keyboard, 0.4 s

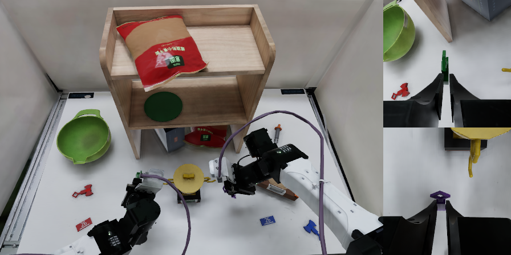R 131 718 257, -63 78 -5, -6 2 100, 11. L -153 701 274, -9 28 96, 92 40 -3, 8. Camera 831, 1 83 56, 100 -2 0

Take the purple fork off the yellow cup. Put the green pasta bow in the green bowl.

R> a14 f32 s74 k3 e5 l26 x11 L> a83 r37 w48 k6 q17 l11 x8
